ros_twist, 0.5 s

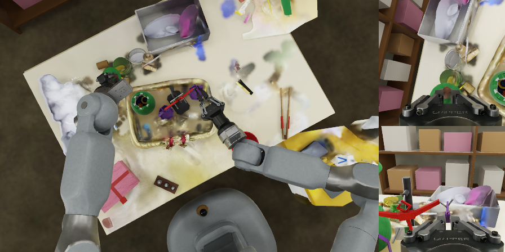R 632 -226 159, 96 9 -27, 10 -100 0, 9. L 786 -1 238, 49 -20 -85, -87 -19 -46, 13. Camera 469 -108 1263, 5 -3 -100, -47 -88 0

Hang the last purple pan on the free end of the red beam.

right_twist: {linear: {x: 0.001, y: 0.004, z: -0.022}, angular: {x: 0.00, y: 0.00, z: 0.00}}
right_gripper: {position: 0.000}
left_twist: {linear: {x: 0.000, y: 0.000, z: 0.000}, angular: {x: 0.00, y: 0.00, z: 0.00}}
left_gripper: {position: 0.000}
